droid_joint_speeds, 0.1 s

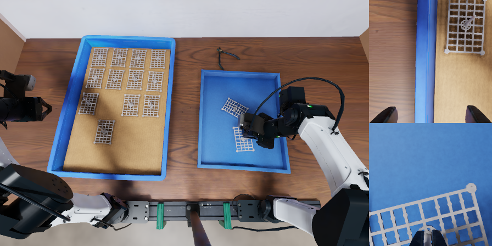R joints -4 84 55 -59 -30 -80, 248 -185 122, 7 50 -86, 97 -22 -4, 3. L joints 45 99 92 -67 19 42, 308 474 225, 43 -2 -90, -2 -100 2, 43. Camera 55 28 794, 34 0 -94, 0 -100 0

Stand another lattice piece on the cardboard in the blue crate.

[0.01, -0.01, 0.00, -0.01, 0.02, 0.02, 1.00, 0.00, 0.00, 0.00, 0.00, 0.00, 0.00, 0.52]
